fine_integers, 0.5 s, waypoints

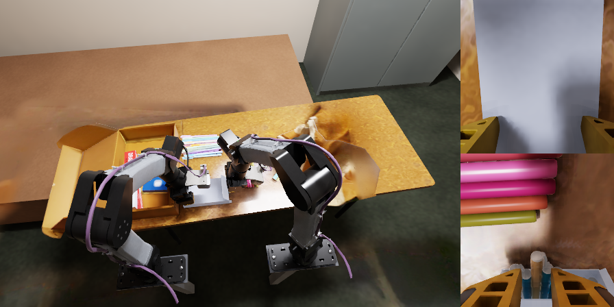R 260 -40 25, -2 21 -98, -100 -4 1, 18. L 246 104 41, -1 -32 -95, -100 1 0, 60. Camera -128 -14 854, 53 -3 -85, -10 -99 -2
25994,-4018,2510,-21552,20824,2414,1831,24573,10439,4087,20385,-20538,3261,5989

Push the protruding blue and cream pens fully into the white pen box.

25889,-4360,3662,-21540,20826,2405,1809,24431,10685,3791,20464,-20569,3102,6041
